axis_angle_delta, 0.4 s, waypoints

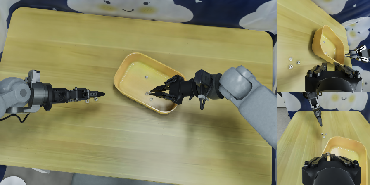R 489 -44 116, 1 77 -64, 100 0 1, 10. L 464 124 119, 27 -81 -52, -11 -56 82, 22. Camera 114 -41 1333, 29 3 -96, 11 -99 0

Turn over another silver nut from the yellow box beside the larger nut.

right position: -1.0 2.9 3.7; rotation: 1.00 0.02 -0.01 19.9; gripper: 0.5
left position: 0.1 -2.8 3.2; rotation: -0.99 0.13 0.02 28.6; gripper: 2.1
